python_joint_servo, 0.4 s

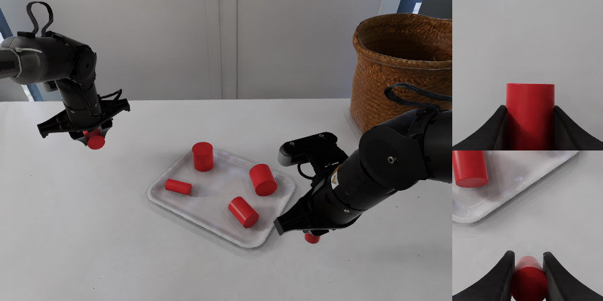R joints 32 89 -47 -1 31 5, 293 -140 85, 34 16 -93, 43 -90 0, 23. L joints -10 126 -100 16 53 -53, 508 280 83, 33 23 -91, 55 -83 0, 34. Camera -3 -26 472, 77 4 -64, 3 -100 -2
right.servo_j([0.555, 1.547, -0.813, -0.025, 0.539, 0.087])
right.gripper.move(0.023)
left.servo_j([-0.177, 2.197, -1.747, 0.275, 0.931, -0.933])
left.gripper.move(0.034)

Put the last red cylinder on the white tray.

right.servo_j([0.551, 1.524, -0.829, -0.020, 0.547, 0.083])
right.gripper.move(0.000)
left.servo_j([-0.181, 2.186, -1.748, 0.272, 0.944, -0.935])
left.gripper.move(0.000)
